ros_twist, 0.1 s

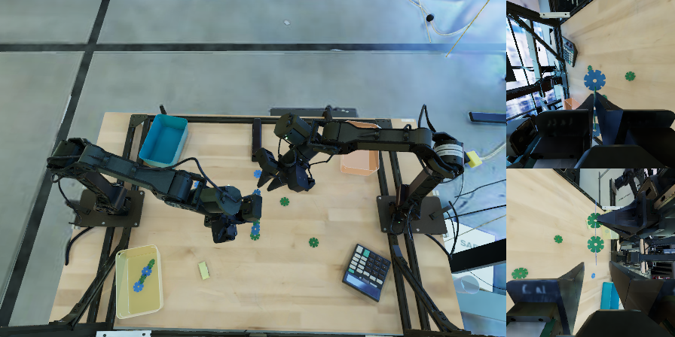R 16 -12 222, -40 65 -64, -1 70 72, 37. L -77 25 209, -3 -68 -73, 3 73 -68, 1. Camera -305 16 1027, 42 1 -91, 2 -100 0

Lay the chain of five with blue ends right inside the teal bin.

right_twist: {linear: {x: -0.008, y: 0.011, z: -0.015}, angular: {x: 0.03, y: -0.06, z: 0.01}}
right_gripper: {position: 0.026}
left_twist: {linear: {x: 0.000, y: 0.000, z: 0.000}, angular: {x: 0.00, y: 0.00, z: 0.00}}
left_gripper: {position: 0.000}
